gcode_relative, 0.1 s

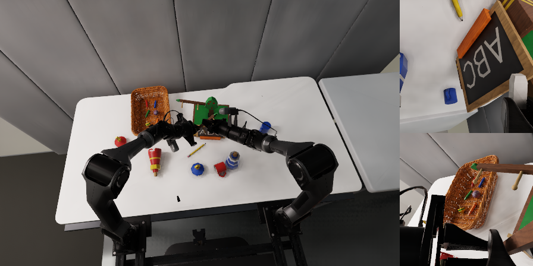R 383 -41 198, 65 67 -36, 38 -69 -62, 31. L 375 8 153, 37 -57 -73, 92 35 19, 9. Camera -80 21 982, 47 -3 -88, -9 -100 -1

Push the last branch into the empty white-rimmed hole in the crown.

T1 G91 G1 X-1.2 Y2.1 Z1.4 A0.1 B-0.4 C0.4 S0.0
T2 G91 G1 X0.0 Y0.0 Z0.0 A0.0 B0.0 C0.0 S0.0
